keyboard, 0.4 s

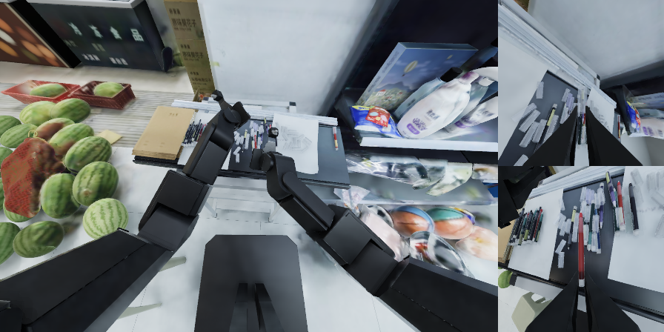R 35 477 301, -29 73 62, 94 35 3, 8. L -16 418 461, 37 50 78, 72 -69 10, 11. Base. Camera 531, 1 88 48, 100 -1 0

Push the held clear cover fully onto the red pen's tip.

R> a2 r15 w6 i3 q9 j13 x5 L> x4
